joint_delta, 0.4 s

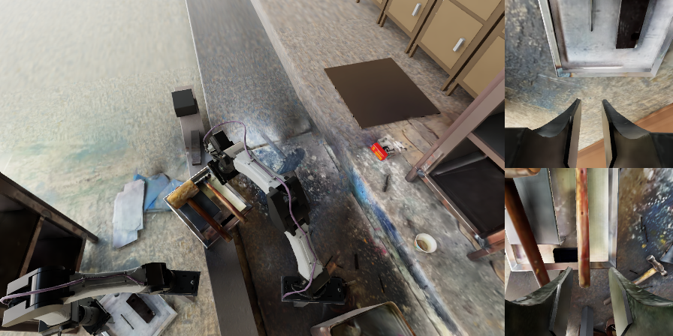R joints 40 126 111 -50 -4 -3, 375 79 478, 28 32 -90, 70 -72 -4, 39. L joints 113 134 51 -6 3 58, -129 496 213, 4 3 -100, 82 -58 1, 22. Camera -157 -48 1362, 56 2 -83, 5 -100 0

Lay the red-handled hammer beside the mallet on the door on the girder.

R496498513470501493501 L500500500500500500499
